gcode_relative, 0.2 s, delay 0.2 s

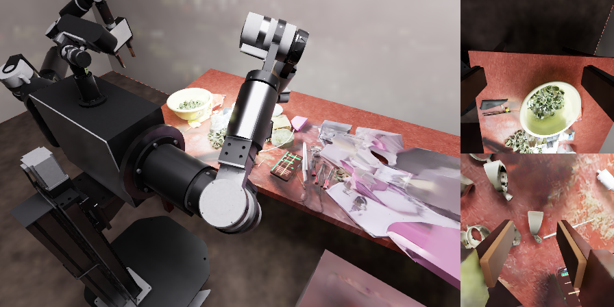R 457 -234 57, 0 0 -100, 92 -40 0, 34. L 426 455 314, 21 3 -98, 96 19 21, 74. Camera -273 -624 872, 58 41 -70, 58 -82 0

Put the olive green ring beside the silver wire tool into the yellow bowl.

T1 G91 G1 X0.0 Y0.0 Z0.0 A0.0 B0.0 C0.0 S28.7
T2 G91 G1 X0.0 Y0.0 Z0.0 A0.0 B0.0 C0.0 S73.5
